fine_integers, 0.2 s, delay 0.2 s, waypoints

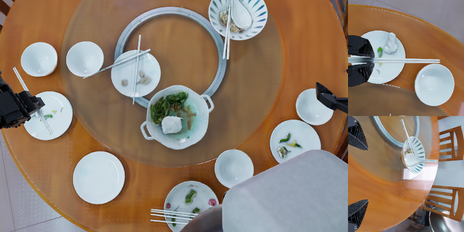R 377 -343 215, 79 21 -58, 26 -97 0, 92. L 426 505 130, 25 12 -96, 41 -91 -1, 11. Camera 169 123 1002, 19 -3 -98, -14 -99 0
37712,-34267,21486,-26668,-3502,-13710,9240,42630,50512,13001,-29801,-6399,-4217,1061

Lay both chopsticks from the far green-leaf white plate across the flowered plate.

37712,-34267,21486,-26668,-3502,-13710,9240,43140,48126,13022,-30282,-5049,-4256,0
